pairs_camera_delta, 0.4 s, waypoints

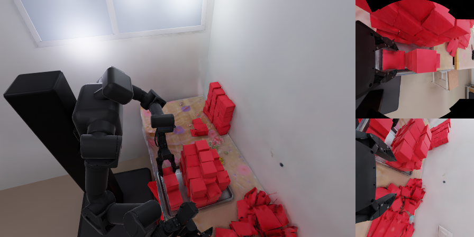R 121 426 782, 68 11 72, 55 57 -61, 108. L -57 336 1083, 15 96 24, -96 20 -21, 61. Camera 1056, 0 -71 -70

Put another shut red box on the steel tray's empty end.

L: position x=+1 y=+23 z=+11 rotation rx=+0.4 ry=-0.1 rz=+0.1 grip=-2
